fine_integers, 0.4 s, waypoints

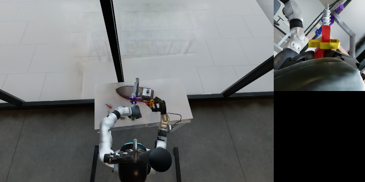R 334 -108 244, 8 97 25, 70 -23 68, 16, tips -28 74 131, -23 91 128, -57 44 58. L 287 2 52, -26 17 -95, -2 -98 -17, 32, tips 24 57 122, 24 93 126, 50 34 46. Camera 26 -8 1100, 42 -2 -91, -2 -100 1
33353,-10819,24360,-7030,-14908,-19830,1628,-2829,7366,13052,-2317,9131,12782,-5719,4386,5770,28708,151,5208,-29419,-9,3860,3230,2407,5658,12211,2363,9270,12600,4967,3424,4627

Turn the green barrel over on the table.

33326,-10825,24335,-7046,-14918,-19852,0,-2825,7399,13029,-2322,9147,12788,-5719,4386,5769,28807,-177,4731,-29609,260,3595,3934,2402,5680,12208,2347,9210,12585,4966,3424,4626
